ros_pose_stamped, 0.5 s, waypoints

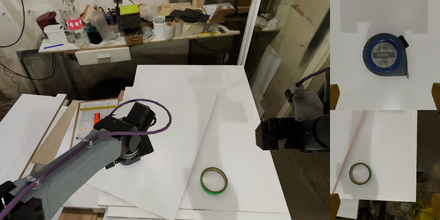R 272 -273 304, 47 2 -88, -1 -100 -2, 93. L 337 126 119, 37 18 -91, 43 -90 -1, 93. Camera 6 -2 712, 65 1 -76, 1 -100 -1
right_pose: {position: {x: 0.2724, y: -0.2729, z: 0.3042}, orientation: {x: -0.970, y: 0.007, z: -0.244, w: 0.010}}
right_gripper: {position: 0.0930}
left_pose: {position: {x: 0.3372, y: 0.1260, z: 0.1189}, orientation: {x: -0.954, y: -0.213, z: -0.206, w: 0.051}}
left_gripper: {position: 0.0930}

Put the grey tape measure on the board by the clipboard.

left_pose: {position: {x: 0.3698, y: 0.1392, z: 0.0436}, orientation: {x: -0.963, y: -0.168, z: -0.206, w: 0.041}}
